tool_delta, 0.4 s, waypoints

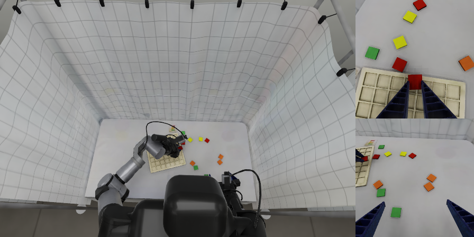R 226 1135 187, -12 56 82, 99 2 13, 103. L 8 1206 356, 53 82 23, 41 0 -91, 22. Camera 1244, 0 91 42, 100 0 0

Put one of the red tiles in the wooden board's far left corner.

L455456455534501451489
